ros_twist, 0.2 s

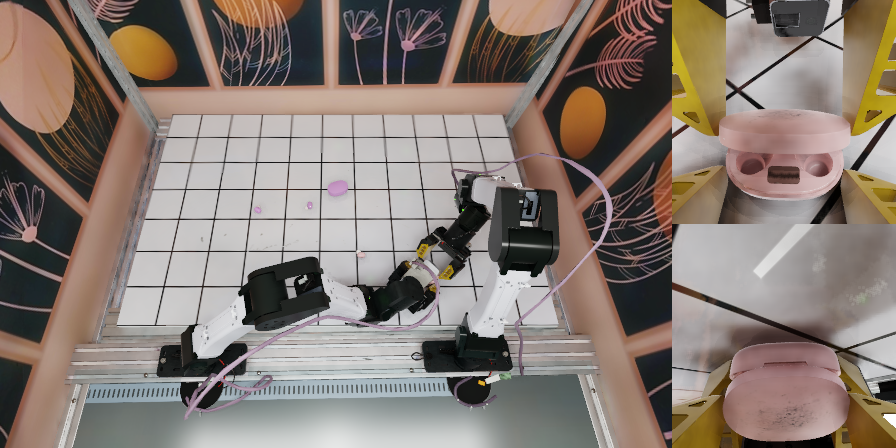R 214 -251 41, -43 47 -77, -76 -65 2, 60. L 193 -228 12, 57 -67 -47, -76 -65 -1, 57. Camera -164 1 953, 48 -1 -88, -2 -100 0

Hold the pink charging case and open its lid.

right_twist: {linear: {x: 0.013, y: -0.019, z: 0.001}, angular: {x: 0.14, y: 0.11, z: 0.00}}
right_gripper: {position: 0.058}
left_twist: {linear: {x: 0.000, y: 0.000, z: 0.000}, angular: {x: -0.06, y: -0.03, z: 0.04}}
left_gripper: {position: 0.050}
